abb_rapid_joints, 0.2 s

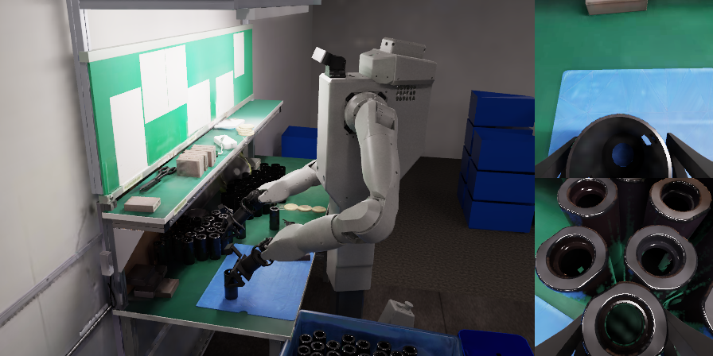R joints -2 -27 37 102 -45 -36 -34, 532 -92 82, 70 13 -70, 18 -98 0, 47. L joints 24 62 -69 -103 69 11 -23, 515 253 74, 68 -24 -70, -34 -94 -1, 66. Camera 557 1793 1029, -11 -93 -34, -99 11 0
T_ROB_R: MoveAbsJ [-2.0,-27.0,37.0,102.3,-45.4,-35.7,-34.4], vmax, fine, tool0;
T_ROB_R: g_MoveTo 46.6;
T_ROB_L: MoveAbsJ [24.3,62.4,-68.7,-103.0,68.6,10.9,-23.3], vmax, fine, tool0;
T_ROB_L: g_MoveTo 65.6;

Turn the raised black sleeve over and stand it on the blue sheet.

T_ROB_R: MoveAbsJ [-1.9,-27.1,36.5,103.9,-46.1,-37.1,-35.5], vmax, fine, tool0;
T_ROB_R: g_MoveTo 40.7;
T_ROB_L: MoveAbsJ [24.3,64.0,-68.4,-105.2,69.5,11.6,-23.9], vmax, fine, tool0;
T_ROB_L: g_MoveTo 66.5;
